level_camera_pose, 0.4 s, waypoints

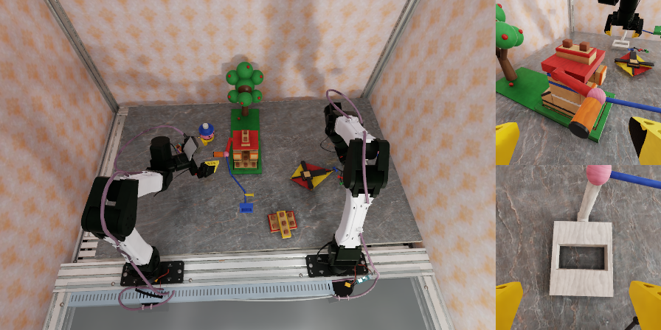R 399 886 605, 56 82 8, 14 0 -99, 92. L -135 816 546, 85 24 48, 49 0 -87, 92. Camera 956, 0 85 52, 100 0 0
R600721401556582508514500401092 L466704386585524548549500413092

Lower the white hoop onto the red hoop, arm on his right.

R604722401563578507512499401092 L467704386585524547549500413093
